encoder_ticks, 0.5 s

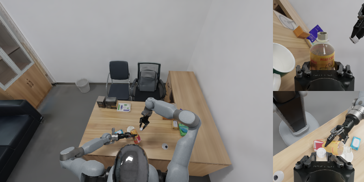R joints 50 72 -101 82 52 17 -71, 421 -36 279, -34 25 -91, 59 81 0, 28. L joints 38 -33 40 -91 -93 8 39, 421 20 154, 26 -96 -13, -57 -27 77, 68. Camera -94 -28 1346, 68 5 -73, 6 -100 -1
2622,2862,901,2983,2636,2244,1243,28,2477,1676,2506,1017,995,2141,2495,68

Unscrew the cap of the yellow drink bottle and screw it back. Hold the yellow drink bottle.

2631,2870,886,2983,2646,2252,1250,0,2535,1736,2503,831,1283,1993,2190,27
